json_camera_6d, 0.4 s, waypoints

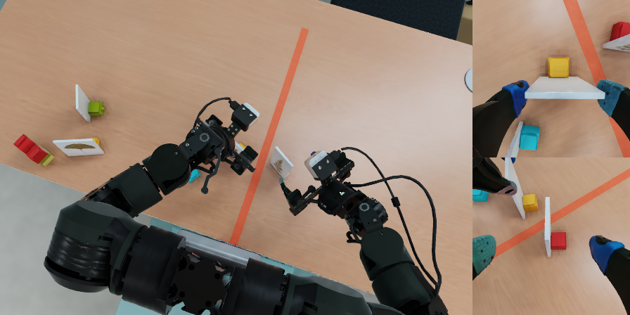R 136 25 935, -54 -45 71, 78 -59 21, 87. L -1 -29 996, 29 -3 96, 73 66 -20, 64. Camera 1050, 0 -27 -96
{"right": {"position": [0.136, 0.025, 0.935], "rotation": [-0.324, -0.670, -0.668, 0.779, -0.589, 0.214], "gripper": 0.087}, "left": {"position": [-0.001, -0.029, 0.996], "rotation": [0.621, -0.755, -0.211, 0.728, 0.655, -0.202], "gripper": 0.064}}

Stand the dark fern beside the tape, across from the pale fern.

{"right": {"position": [0.136, 0.026, 0.935], "rotation": [-0.325, -0.671, -0.666, 0.779, -0.589, 0.214], "gripper": 0.088}, "left": {"position": [-0.005, -0.026, 0.988], "rotation": [0.630, -0.752, -0.195, 0.722, 0.659, -0.208], "gripper": 0.092}}
